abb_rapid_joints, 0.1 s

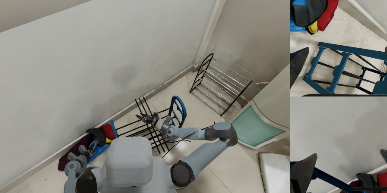R joints -155 -33 76 112 128 29 -31, 461 -15 481, 53 85 -4, 52 -36 -77, 89. L joints 115 -70 -62 -127 -112 37 -28, 298 319 308, 70 -26 -66, 54 -41 73, 101. Camera -90 -47 1591, 54 -2 -84, -4 -100 0
T_ROB_R: MoveAbsJ [-155.0,-33.1,75.6,111.7,127.9,28.7,-31.0], vmax, fine, tool0;
T_ROB_R: g_MoveTo 89.2;
T_ROB_L: MoveAbsJ [114.6,-69.7,-62.4,-127.2,-112.0,37.0,-27.8], vmax, fine, tool0;
T_ROB_L: g_MoveTo 101.4;

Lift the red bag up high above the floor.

T_ROB_R: MoveAbsJ [-157.7,-36.8,77.8,110.4,129.0,31.9,-31.1], vmax, fine, tool0;
T_ROB_R: g_MoveTo 92.9;
T_ROB_L: MoveAbsJ [99.0,-52.1,-53.5,-119.7,-132.7,30.2,-49.7], vmax, fine, tool0;
